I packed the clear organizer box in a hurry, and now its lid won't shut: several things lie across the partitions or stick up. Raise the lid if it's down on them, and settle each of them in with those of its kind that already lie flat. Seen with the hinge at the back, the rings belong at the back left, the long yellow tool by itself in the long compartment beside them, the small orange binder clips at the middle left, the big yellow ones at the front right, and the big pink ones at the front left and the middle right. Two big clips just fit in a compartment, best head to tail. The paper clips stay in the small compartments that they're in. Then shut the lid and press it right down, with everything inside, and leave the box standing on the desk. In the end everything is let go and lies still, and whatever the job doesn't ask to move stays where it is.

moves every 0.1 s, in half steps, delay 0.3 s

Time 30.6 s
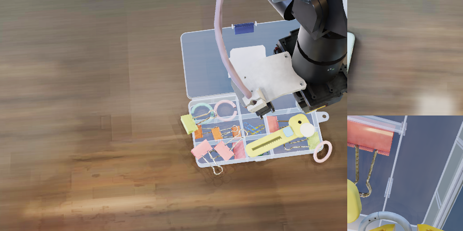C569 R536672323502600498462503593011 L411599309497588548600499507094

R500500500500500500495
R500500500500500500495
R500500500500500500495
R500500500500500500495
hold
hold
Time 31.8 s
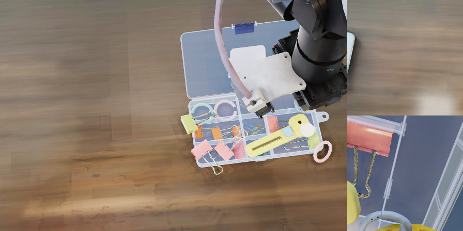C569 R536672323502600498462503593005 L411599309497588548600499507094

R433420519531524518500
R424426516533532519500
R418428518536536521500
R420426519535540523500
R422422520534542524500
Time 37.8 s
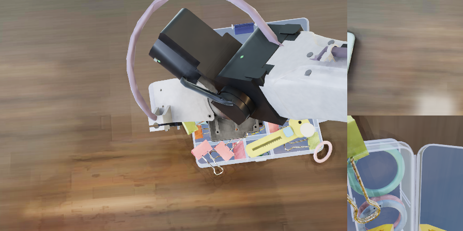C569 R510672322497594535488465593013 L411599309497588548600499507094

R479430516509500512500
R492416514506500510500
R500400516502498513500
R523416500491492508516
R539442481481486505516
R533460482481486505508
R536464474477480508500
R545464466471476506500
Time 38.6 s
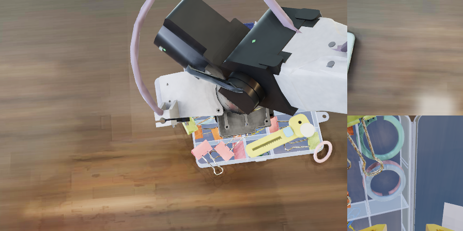C569 R513665321499595533487468594021 L411599309497588548600499507094

R554462458468472507500
R550460457466470511500
R542468459468470512500
R536476465472470512500
R517496475483474509500
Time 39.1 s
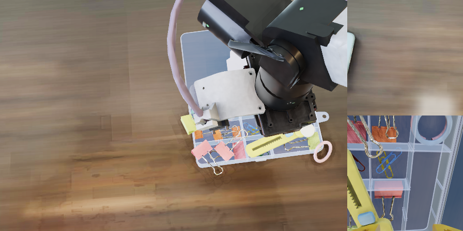C569 R525661314501599513477488597029 L411599309497588548600499507094

R503508483490478506500
R495514488494484503500
R494516494496488502500
R494520494495490501500
R495518493496490500500
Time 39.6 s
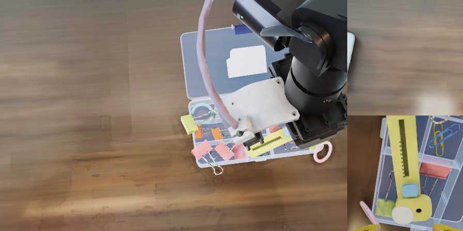C569 R531661309501600499466501594029 L411599309497588548600499507094

R494510494496492500500
R493510496497492501500
R494512499500492500500
R493514500501492498500
R499510497499492497500
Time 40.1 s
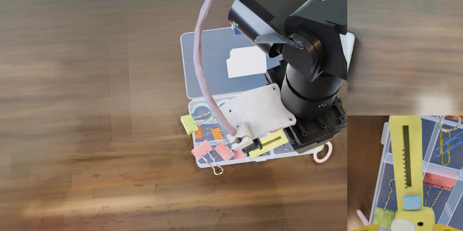C569 R531665309502600498463503593029 L411599309497588548600499507094

R501506498498494499500
hold
hold
hold
R500508500
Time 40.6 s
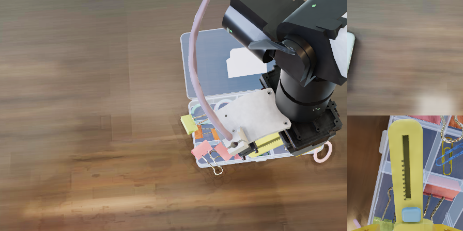C569 R530667309502600498461503592029 L411599309497588548600499507094

R499514502
R500512500
R503512499
R502514501500496500500
R500514500
R503514499
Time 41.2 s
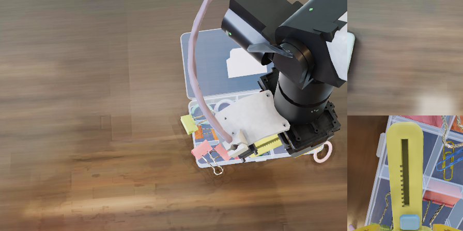C569 R530668309502600498460503591029 L411599309497588548600499507094

R500514500
R500512500
R503508499
R503504499
hold
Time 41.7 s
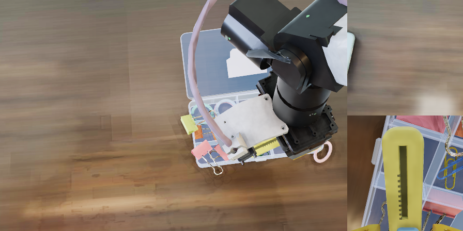C569 R530671309502600498459502591029 L411599309497588548600499507094

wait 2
R500500500500500500495
R500500500500500500495
R500500500500500500494
R500500500500500500494
R500500500500500500494
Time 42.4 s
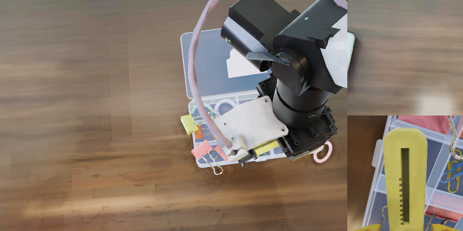C569 R530672309502600498458503591026 L411599309497588548600499507094

R500500500500500500494
R500500500500500500494
R500500500500500500495
R500500500500500500495
R491472511506500506507
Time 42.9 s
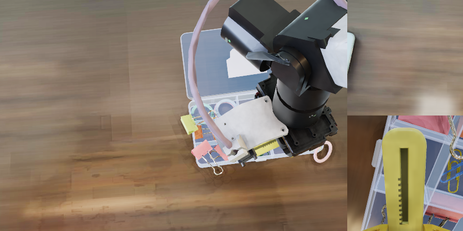C569 R530672309502600498458503591018 L411599309497588548600499507094

R482442520510500510500
R488426528510506510500
R491412539511514513500
R495424548506526513500
R501442554498538511500
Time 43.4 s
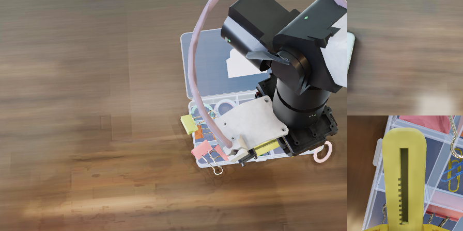C569 R530671309503600498458503591017 L411599309497588548600499507094

R501448554496546511500
R498452552495548513500
R495466545496542511500
R489476542498536511500
R487498523497524505500
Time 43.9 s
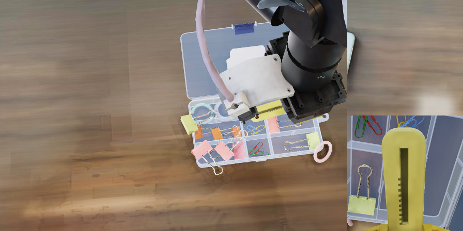C569 R531661316500600499470501595017 L411599309497588548600499507094

R488510509497514501500
R489514503499508502500
R492512502500506500500
R492512498
R495516493499502497500
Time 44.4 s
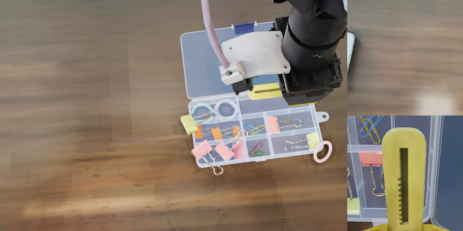C569 R531661321500600497487503599017 L411599309497588548600499507094

R497512494
R497512498
R495514501502502497500
R496514500
R497510498
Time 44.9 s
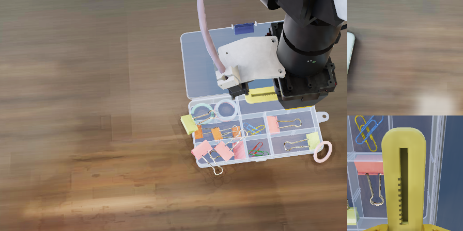C569 R530664321500600497487503599017 L411599309497588548600499507094

R498504499
hold
hold
hold
hold
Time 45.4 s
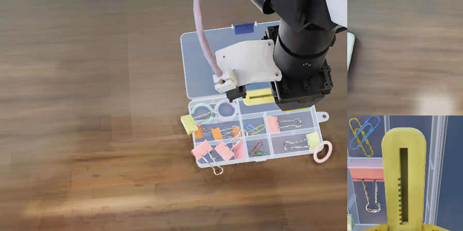C569 R530666322501600497486503599017 L411599309497588548600499507094

hold
hold
hold
R500506500
R500514500
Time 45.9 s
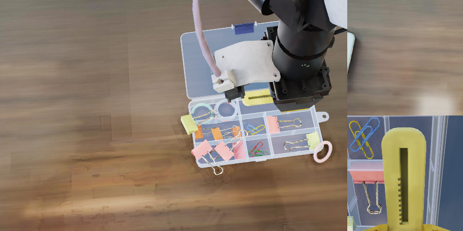C569 R530666321501600497487503599017 L411599309497588548600499507094

R501518498
R504520498
R504516498
R504514498
R504516498
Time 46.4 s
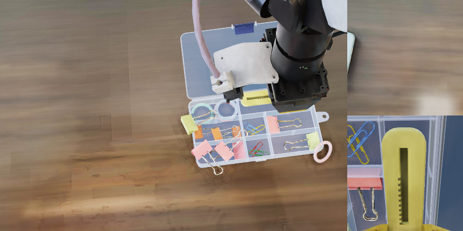C569 R529668322501600498488502599017 L411599309497588548600499507094

R504514498
R504508498
R503504499
hold
hold
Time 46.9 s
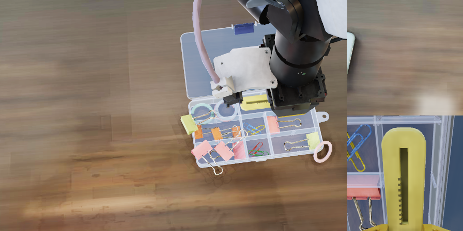C569 R529671322501600498488502599017 L411599309497588548600499507094

hold
hold
R503500499501500498514
R503500499501500498509
hold
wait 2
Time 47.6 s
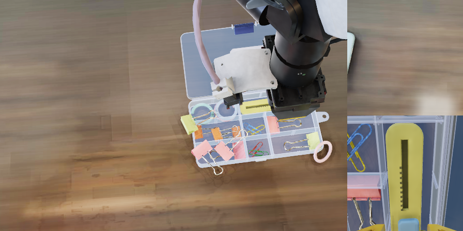C569 R529671322501600498488503599023 L411599309497588548600499507094

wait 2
R490468510506500506500
R484440521510500510500
R474424517510498510505
R461410515512494511505
R439424502507488511500
R421444489500484507500
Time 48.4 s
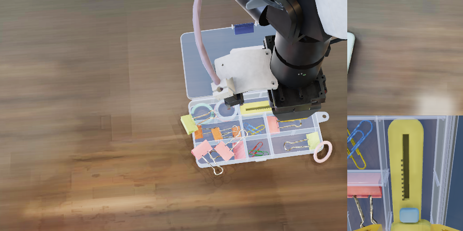C569 R530670322502600498488503599028 L411599309497588548600499507094

R433462492499488506500
R433474489496488507500
R431474483493486508500
R424468484494486510500
R414466481495484513500
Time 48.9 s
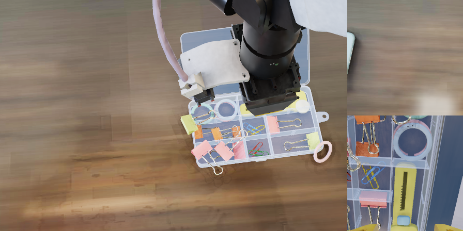C569 R519661320501600499478501598031 L411599309497588548600499507094

R415468479496482511500
R429474482494486510500
R440492488498488508500
R447506495500490507500
R460506498500492504500
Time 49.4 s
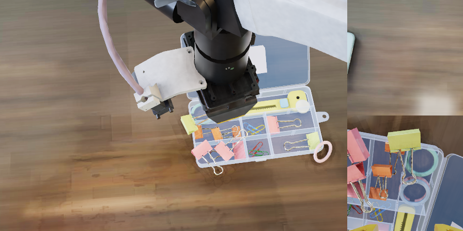C569 R505657316499600497467502594031 L411599309497588548600499507094

R473510498501494503500
R484512504502496501500
R488514505
R495520501502496497500
R498520499502496497500
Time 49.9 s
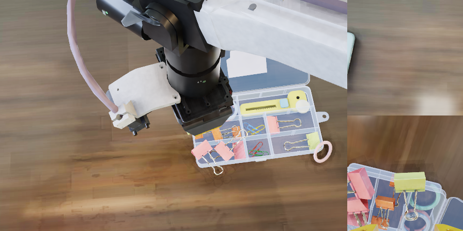C569 R499660314500600496462503593031 L411599309497588548600499507094

R502522497500496496500
R504518498
R501518498500496496500
R497520501500496496500
R497520501500496496500
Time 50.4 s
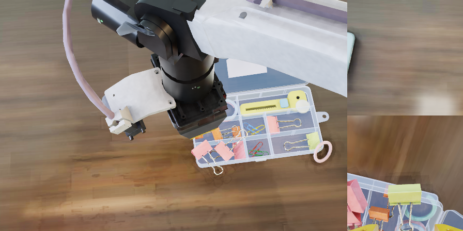C569 R498663314500600498461502592031 L411599309497588548600499507094

R500514500
R499506502
hold
hold
hold
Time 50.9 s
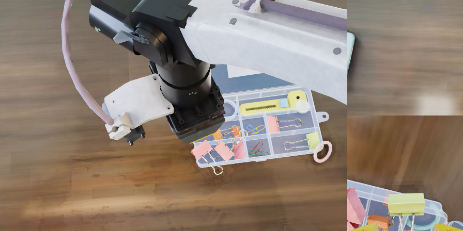C569 R498666313502600498460503592031 L411599309497588548600499507094

hold
R498510499
R496516500
R498518496
R501522494
R503518495
R502518497
R502518497
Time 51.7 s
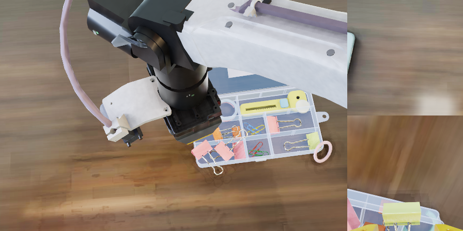C569 R497668314502600498460502592031 L411599309497588548600499507094

R502516497
R505512496
R504506498
R504504498
R504504498
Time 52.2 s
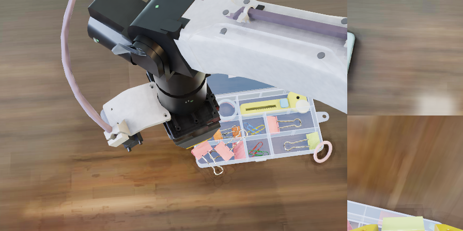C569 R496670313502600498460502591031 L411599309497588548600499507094

R504504498
R504504498
R503502499
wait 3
R503502499500500500495
R503502499500500500495
R503500499500500500494
R500498500500500500494
R500498500500500500494
R500498500500500500494
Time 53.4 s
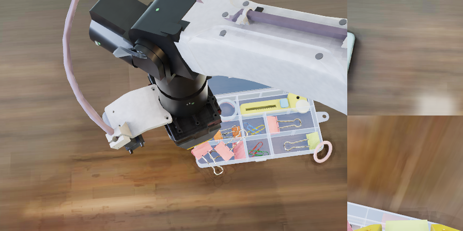C569 R497671313502600498460503591027 L411599309497588548600499507094

R500498500500500500495
R500498500500500500495
R492464507506500506507
R483430513509500512500
R508426509507508511500
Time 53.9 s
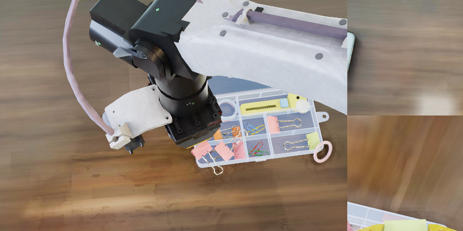C569 R497671313502600498460503591023 L411599309497588548600499507094

R536424505504514509500
R537434503504514509500
R557446498502520508500
R570456494499526509500
R573456494498528511500
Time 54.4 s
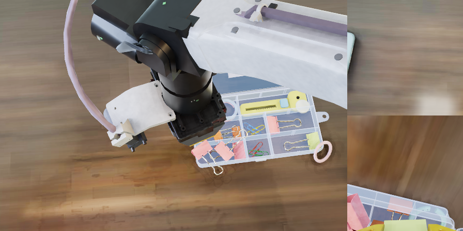C569 R499666312501600499460502592023 L411599309497588548600499507094

R567452495501530514500
R569454489500532516500
R571458485498532515500
R568464486499530513500
R560472488499528513500
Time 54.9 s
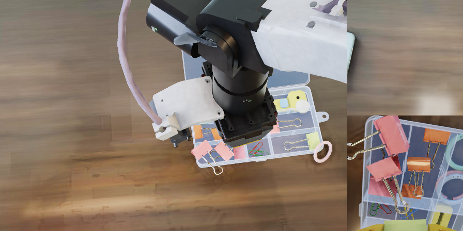C569 R514662309502600497472503596023 L411599309497588548600499507094

R544478491498522511500
R523496497500514507500
R505508499500508504500
R500514500501504503500
R498514499500504500500
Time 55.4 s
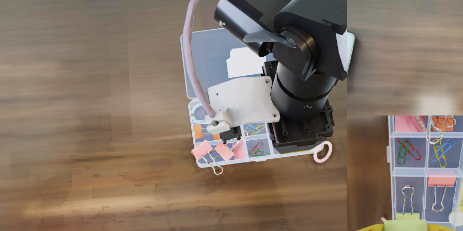C569 R527659306500600496486504599023 L411599309497588548600499507094

R500516500
R501520498499504497500
R501514498
R500512500502502497500
R498512503504500498500
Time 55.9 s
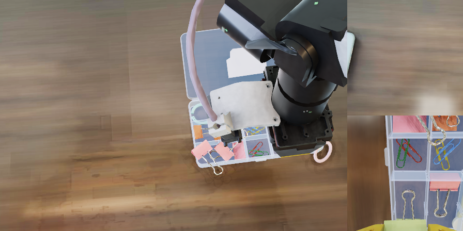C569 R527662306500600496487503599023 L411599309497588548600499507094

R498516503
R502512501
R503506499
hold
hold
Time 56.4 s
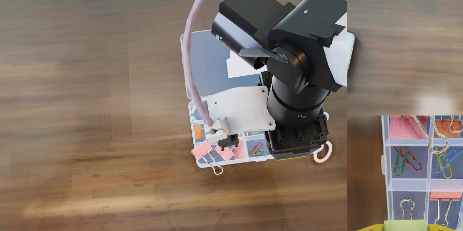C569 R527665306501600497486503599023 L411599309497588548600499507094

hold
hold
hold
hold
hold
R497506501
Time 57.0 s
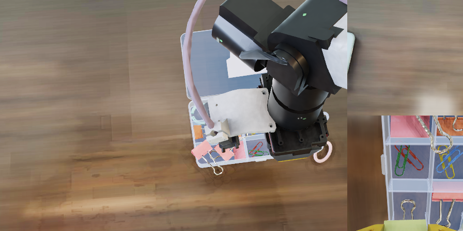C569 R527666306502600497487503599023 L411599309497588548600499507094

R496512502
R497518501
R500520500
R501520498
R501520498499500497500
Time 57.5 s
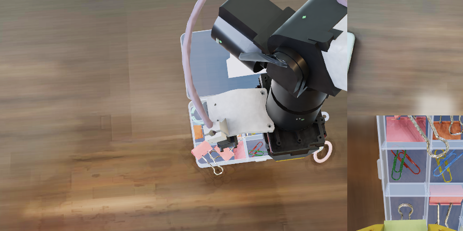C569 R527666306501600498487502599023 L411599309497588548600499507094

R499522497
R501520498
R502516497
R503510499
R503506499
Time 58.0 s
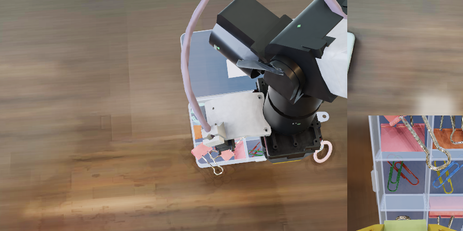C569 R526670307500600499487501599023 L411599309497588548600499507094

R503506499
R503506499
R501506498
R500504500
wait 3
R500502500499500497514
R500502500498500499509
hold
hold
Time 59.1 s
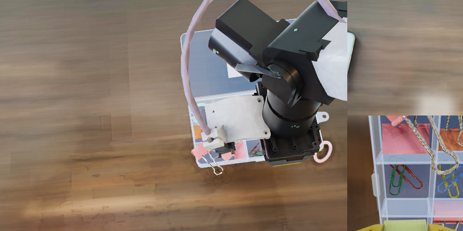C569 R527671306501600498487502599026 L411599309497588548600499507094

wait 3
R491468511506500506500
R481438521512500511500
R486426524512508511500
R494420527513516514500
R512446511509530512505
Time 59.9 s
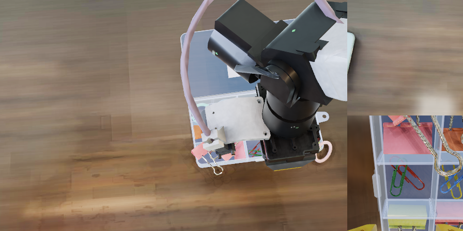C569 R527672306502600498487502599033 L411599309497588548600499507094

R526470499506540510505
R535482495502548508500
R538488490499552509500
R531486495502554513500
R528484495503556515500
